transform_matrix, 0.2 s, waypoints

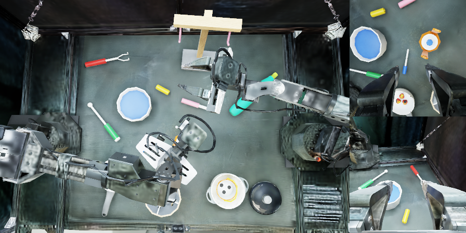R 161 -12 296, 23 92 -32, 97 -22 8, 43. L -14 31 226, 35 -1 -94, -59 -77 -22, 38. Camera -3 -5 843, 11 3 -99, 1 -100 -3
right matrix: -0.002 0.973 0.231 0.161 0.326 -0.218 0.920 -0.012 0.945 0.077 -0.317 0.296; gripper: 0.043
left matrix: 0.722 -0.595 0.354 -0.014 -0.633 -0.774 -0.010 0.031 0.280 -0.217 -0.935 0.226; gripper: 0.038

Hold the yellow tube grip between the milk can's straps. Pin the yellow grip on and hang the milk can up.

right matrix: 0.003 0.962 0.272 0.165 0.275 -0.262 0.925 0.015 0.961 0.072 -0.266 0.312; gripper: 0.042
left matrix: 0.726 -0.545 0.419 -0.015 -0.583 -0.811 -0.044 0.039 0.364 -0.212 -0.907 0.232
